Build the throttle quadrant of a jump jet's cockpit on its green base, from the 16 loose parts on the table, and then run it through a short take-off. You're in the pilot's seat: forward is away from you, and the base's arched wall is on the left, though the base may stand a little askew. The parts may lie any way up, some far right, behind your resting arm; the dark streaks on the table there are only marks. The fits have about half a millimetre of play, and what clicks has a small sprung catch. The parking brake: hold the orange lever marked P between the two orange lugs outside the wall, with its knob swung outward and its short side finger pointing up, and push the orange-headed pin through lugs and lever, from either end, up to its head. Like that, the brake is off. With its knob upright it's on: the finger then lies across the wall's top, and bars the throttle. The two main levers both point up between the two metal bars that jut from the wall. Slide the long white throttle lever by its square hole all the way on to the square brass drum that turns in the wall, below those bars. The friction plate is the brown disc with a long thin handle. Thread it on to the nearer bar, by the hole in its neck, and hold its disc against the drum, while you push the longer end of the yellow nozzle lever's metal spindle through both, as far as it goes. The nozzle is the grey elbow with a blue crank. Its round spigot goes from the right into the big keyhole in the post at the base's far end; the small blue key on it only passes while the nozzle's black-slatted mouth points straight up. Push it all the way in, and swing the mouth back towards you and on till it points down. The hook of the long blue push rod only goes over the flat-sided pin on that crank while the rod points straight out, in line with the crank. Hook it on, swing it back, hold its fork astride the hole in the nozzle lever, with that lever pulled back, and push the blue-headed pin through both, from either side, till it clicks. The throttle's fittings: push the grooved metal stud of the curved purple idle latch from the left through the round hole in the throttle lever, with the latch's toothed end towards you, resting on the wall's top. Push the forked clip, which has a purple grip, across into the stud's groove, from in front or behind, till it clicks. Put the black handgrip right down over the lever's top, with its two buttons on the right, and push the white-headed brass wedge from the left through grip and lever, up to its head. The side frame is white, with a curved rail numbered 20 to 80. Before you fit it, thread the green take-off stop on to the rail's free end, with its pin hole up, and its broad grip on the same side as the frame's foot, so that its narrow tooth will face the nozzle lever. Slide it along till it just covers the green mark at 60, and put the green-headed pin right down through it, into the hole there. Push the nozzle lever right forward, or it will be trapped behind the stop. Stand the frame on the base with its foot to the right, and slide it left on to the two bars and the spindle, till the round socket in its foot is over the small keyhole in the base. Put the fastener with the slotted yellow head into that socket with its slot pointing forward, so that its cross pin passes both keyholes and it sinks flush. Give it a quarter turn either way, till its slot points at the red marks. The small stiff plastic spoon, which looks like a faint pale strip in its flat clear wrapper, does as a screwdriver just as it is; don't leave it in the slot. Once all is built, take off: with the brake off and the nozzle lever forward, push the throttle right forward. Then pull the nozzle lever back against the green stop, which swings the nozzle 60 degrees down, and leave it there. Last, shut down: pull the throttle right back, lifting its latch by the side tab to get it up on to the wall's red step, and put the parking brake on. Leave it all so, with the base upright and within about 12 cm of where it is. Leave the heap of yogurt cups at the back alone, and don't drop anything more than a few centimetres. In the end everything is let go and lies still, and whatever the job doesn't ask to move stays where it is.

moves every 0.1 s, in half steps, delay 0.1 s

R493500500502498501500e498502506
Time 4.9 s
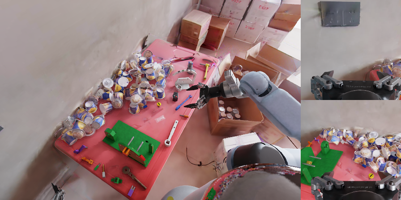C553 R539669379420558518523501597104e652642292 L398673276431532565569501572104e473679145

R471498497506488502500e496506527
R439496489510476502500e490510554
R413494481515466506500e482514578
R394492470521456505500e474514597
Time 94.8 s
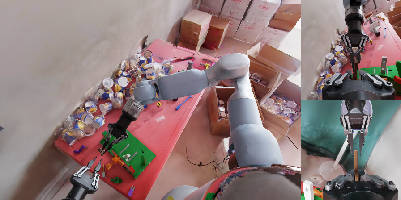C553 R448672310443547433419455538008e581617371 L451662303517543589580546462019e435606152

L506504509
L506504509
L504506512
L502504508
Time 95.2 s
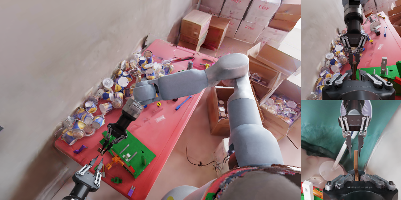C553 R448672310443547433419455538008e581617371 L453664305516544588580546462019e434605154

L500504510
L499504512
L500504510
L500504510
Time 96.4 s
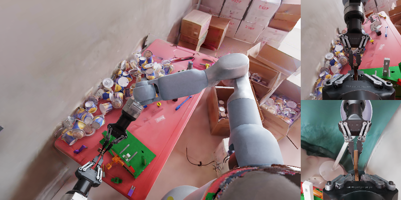C553 R448672310443547433419455538008e581617371 L453665308516544589580546463009e432605158

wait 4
R500500500500500500514
R500500500500500500512
R500500500500500500509
hold
hold
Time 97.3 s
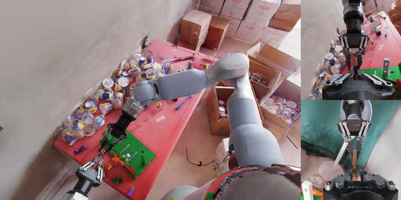C553 R448672310442547433419455538019e582617371 L453665308516544588580546463009e432605158

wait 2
R514492512
R523484526
R526480530
R522480528
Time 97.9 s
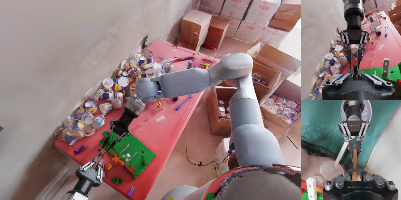C553 R451669314443547433419455538019e585616370 L453665308516544588580546463009e432605158

R513488516
R504496505
hold
hold
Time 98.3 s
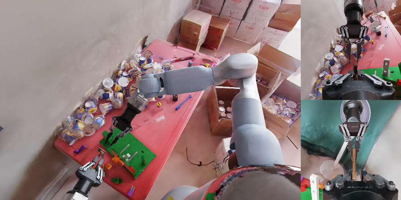C553 R453668316442547433419455538019e589616369 L453665308516544589580546463009e432605158

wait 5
R515504517502502501500
R530508533503504502500
R553516561511512505500 L519490508499502502492
R569522577515516506500 L535478517498504506492
R579522589520522506500 L572476533496508512492
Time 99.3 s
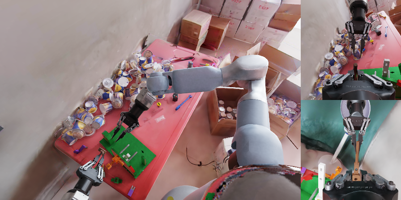C553 R463671328436550441424450540019e602616364 L456664310516545588579547462009e430603163

R583520591525524510500 L596482544495508514492
R585520591525526513500 L620500549494512515492
R585520591524526512500 L623514551493514517492e467494625
R585522588523524509500 L622542548491514516492e471512640
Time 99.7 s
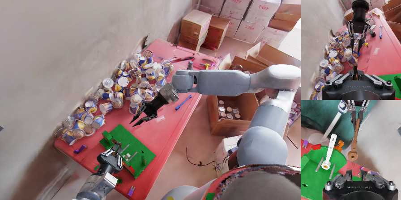C553 R480675349423553465436436542019e624616351 L476663320515551585571554455009e425599181

R582522589523524509500e571476430 L619560546494512515492
R571520576516518509500e548470445 L594586529494510513492
R563522563510512502500 L575600515493510510492
R542516551506510502500 L537602503494506505492
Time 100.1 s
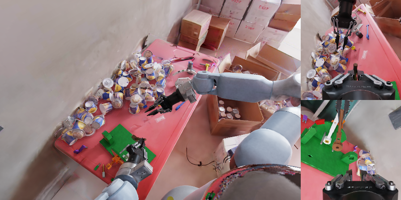C553 R495678365416552482446427541019e636614339 L495678327516555582562559448009e422603206

R531510539504508501500 L519590496495504504492e504528551
R516508519 L494570484e502512518
R505504506 L482552473
L475540473
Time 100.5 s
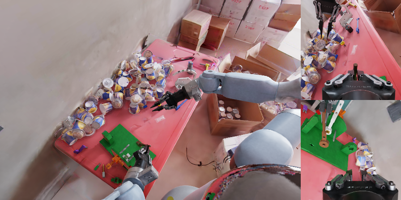C553 R499679370416552486447426541019e638613336 L496692325516557581560560446009e422608213

L480532476
L491518489
L498508496
hold
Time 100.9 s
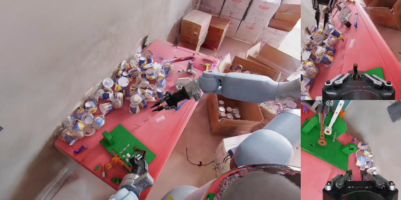C553 R499679370416552486447426541019e638613336 L493696322516557581560559446009e422609210

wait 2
L497500493
L494500488
L494502491
hold
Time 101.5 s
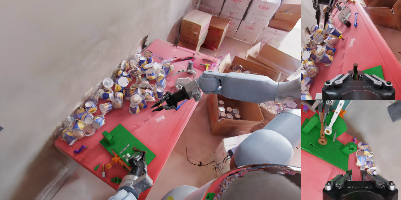C553 R499679370416552486447426541019e638613336 L492697321516557581560559446009e422609209

hold
hold
L496500495
L491500492
L489500488
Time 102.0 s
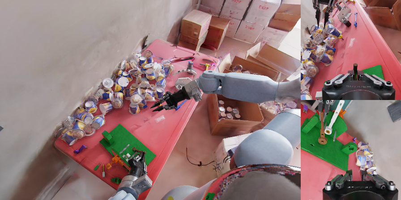C553 R499679370416552486447426541019e638613336 L491697320516557581560559446009e422609207

L489500488
L493502493
L493502493
L490502490
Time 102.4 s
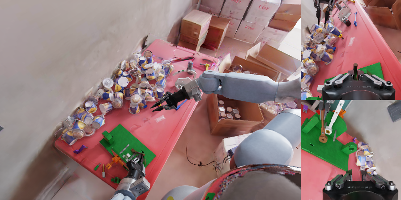C553 R499679370416552486447426541019e638613336 L490697318516557581560559446009e421608205

L491502492
L491502492
L490502490
L491502492
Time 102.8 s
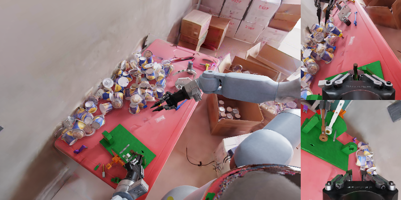C553 R499679370416552486447426541019e638613336 L488697317516557581560559446009e421607202

L491502492
L488502489
L491502492
L494502491504500505492
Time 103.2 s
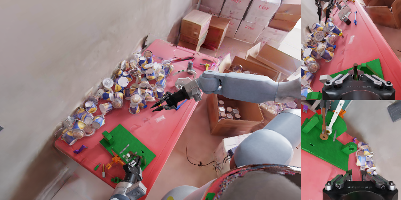C553 R499679370416552486447426541019e638613336 L487697315516557581560559446009e421607200

L495504489506500509492
L497506491509498511492
L500506490511498512492
L500508490509498511492
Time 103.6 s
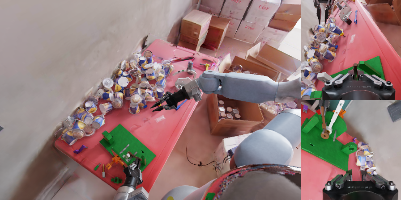C553 R499679370416552486447426541019e638613336 L487698313512552584555567450009e421609200

L498506492509500511492
L498508492511500512492
L498508492511500512492
L498508492509500511492
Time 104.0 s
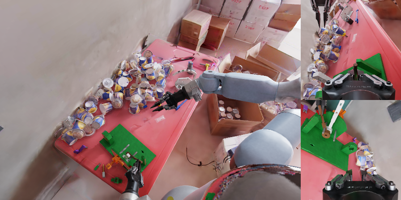C553 R499679370416552486447426541019e638613336 L487699311508547588549575456009e421613201

L498508492509498511492
L494506491509498508492
L492504490505500506492
L492504494
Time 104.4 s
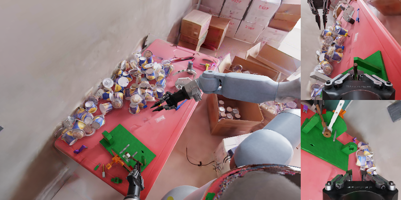C553 R499679370416552486447426541019e638613336 L487700309505542591544581460009e421616202

L496502499
hold
hold
R522508510501504496511
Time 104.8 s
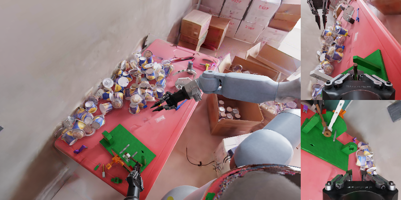C553 R499679370416552486447426541019e639613335 L487701309505542591544581460009e421616201

R544514521501508491511
R580524543505518479508
R600528560506526470500
R611526572510528465500
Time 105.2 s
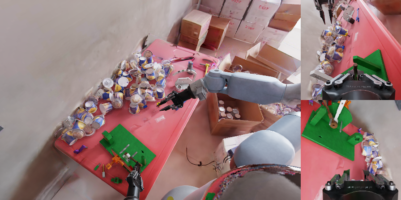C553 R514685378423564497442433546029e643610329 L486700309505542591544581460009e421616201

R612526577513528463500
R611524586516526460500e506462480
R607522588517524458500e495460497
R606522596518522456500
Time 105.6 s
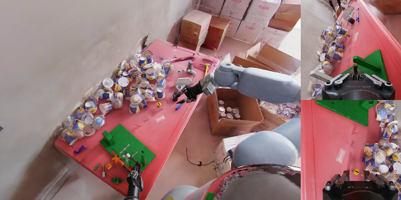C553 R537691396447583518434446551029e645606324 L487700309505542591544581460009e421616201

R605522597520520458500
R600522601521514459500
R597524602520510458500
R596524608521508459500e468484546
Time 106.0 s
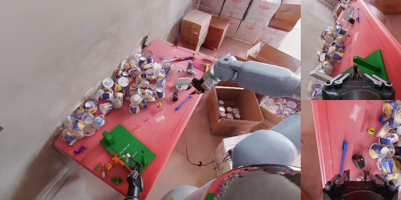C553 R559696417478591536424461552029e642602329 L487700309505542591544581460009e421616201

R593522608521506459500e464484548
R593526608520502460500
R589526610519498462500
R588526612517496465500
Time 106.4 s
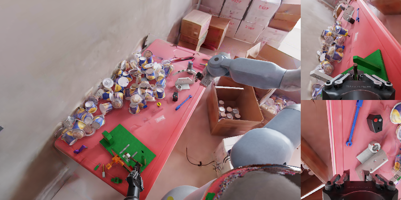C553 R578701439504586551415476547029e635602339 L487700309505542591544581460009e421616201

R583528609514496469500
R577528607514496473500
R573530602513494475500
R573532609510492475500
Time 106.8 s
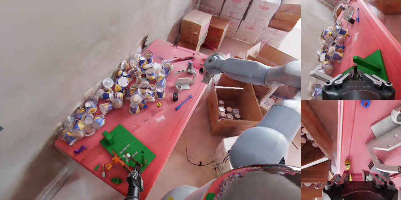C553 R592707461518578560409490540029e627608348 L487700309505542591544581460009e421616201

R572536613510492475500
R565534610509496480500
R559534601507498483500
R546528578505498489500
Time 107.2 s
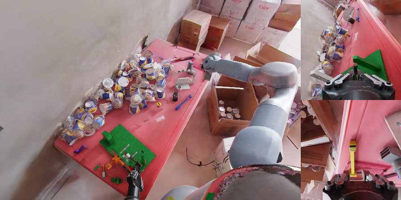C553 R602714484524571566406501533029e617618357 L487700309505542591544581460009e421616201

R537524555503500492500
R524528529
R512536508
R507524500
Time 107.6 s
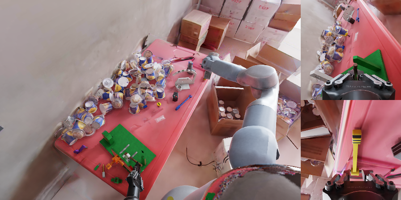C553 R606721490526569567406504533029e610625361 L487700309505542591544581460009e421616201

R506506499e501512498
R504498501e504510498
hold
hold
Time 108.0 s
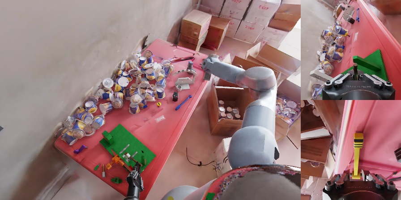C553 R606722490526569567406504533029e610627361 L487701309505542591544581460009e421616201

hold
hold
R501504503
R501506506
R499508504
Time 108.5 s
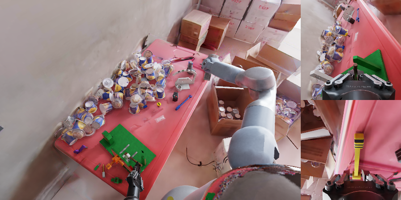C553 R606723491527569567406504533029e609628361 L487701309505542591544581460009e421616201

R501506506
R500506507
R503506507
R503504507
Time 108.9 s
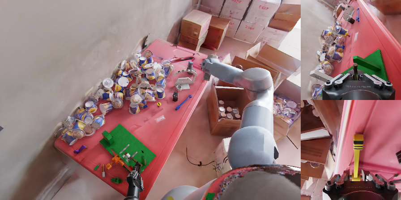C553 R606724492527569567406504533029e608629362 L487701309505542591544581460009e421616201

R504504508
R501504506
R501504506
R502504508
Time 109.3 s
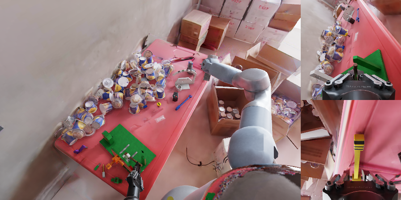C553 R607725493527569567406504533029e606631362 L487701309505542591544581460009e421616201

R502504508
R502504508
R501502506501500503471
R501500503501500503471
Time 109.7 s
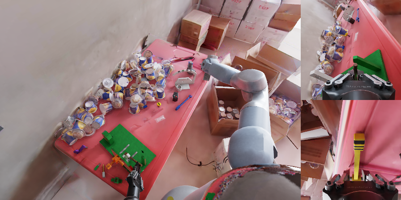C553 R607726494526569567406504533020e605632363 L487701309505542591544581460009e421616201

R502498501500500500481
R503498499500500500491
R503498499500500500491
R503498499500500500491
R503494499
R503490499
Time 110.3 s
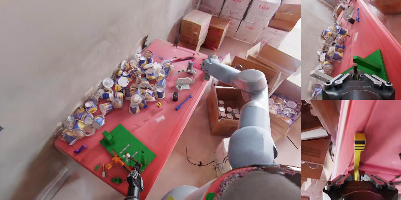C553 R607726494526569567405504532010e605632363 L487701309505542591544581460009e421616201

R503488502
R502486501
R501488503
R501488503
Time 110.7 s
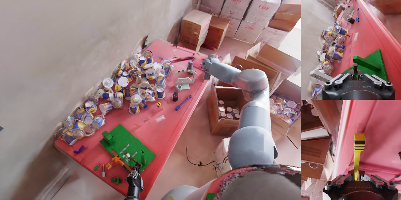C553 R607725494526570567406504533010e606631362 L487701309505542591544581460009e421616201

R501486503
R502484504
R502484504
R502490501
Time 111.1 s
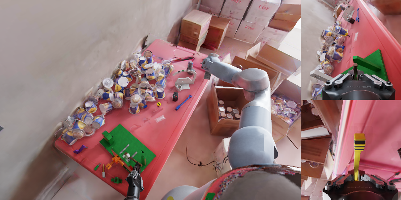C553 R607723494526570567406504533010e606630362 L487701309505542591544581460009e421616201

R502494501
R501496503
R501496503
R502494501
R501496503
R501496503
R501494503
R499496502
R499496502
R501496503
R501496503
R501496503
R501496503
R501496503
R501496503
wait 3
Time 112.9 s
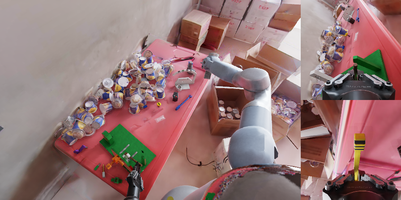C553 R607722494526569567406504533010e608628361 L487701309505542591544581460009e421616201

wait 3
R504478491
R506456480
R499428453
R482416427
R454422402
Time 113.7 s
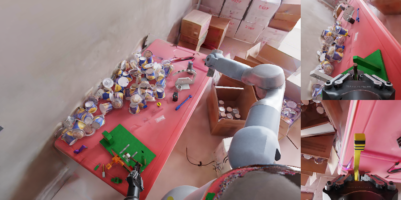C553 R609708486527569567406504535010e617618356 L487701309505542591544581460009e421616201

R435436390
R418450383493492500491
R417456381490488500491
R418464387487484501491
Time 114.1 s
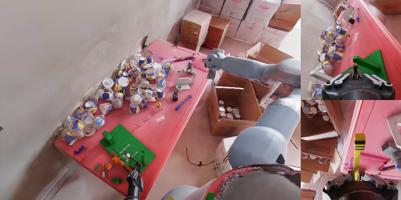C553 R598696463526571566405505531010e627604347 L487701309505542591544581460009e421616201

R421470389484482499491e517450468
R429478402483482496491e509458477
R440482415485484494491
R438488411483484496491
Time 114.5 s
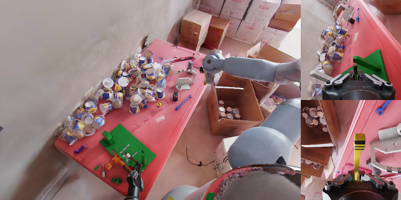C553 R584691444521577560403510520010e631596341 L487701309505542591544581460009e421616201

R431484403481480496491
R420484394479478495491
R415484390479476495491
R409490386476474496491e492494509
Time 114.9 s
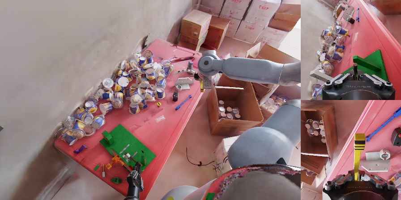C553 R569688423516585550401516504010e632595340 L487701309505542591544581460009e421616201

R408492387475474495491e483500517
R413496391475474495491
R415498395476474496491
R427500413479478495491
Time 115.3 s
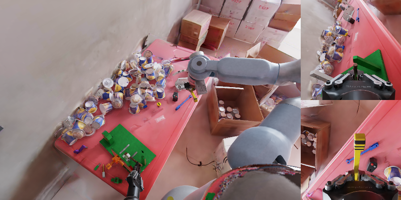C553 R552686400511592537403518484010e628597344 L487701309505542591544581460009e421616201

R436502427483480496491e471524536
R453502445487484498491e473512528
R465504452488488496491
R466504457490490498491
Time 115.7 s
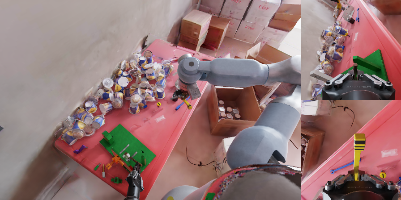C553 R541686388510596528406518472010e623602351 L487701309505542591544581460009e421616201

R464504458490488498491e472488519
R470506460491488496491e467466519
R472508459489490495491
R463508448486488495491
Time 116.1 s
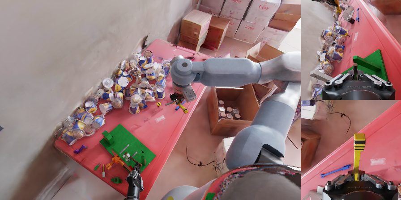C553 R534686380509597522408517464010e615597355 L487701309505542591544581460009e421616201

R453510441483486496491e432398511
R438510425481480492491e392360508
R426512414478476490491
R415520405474474492491
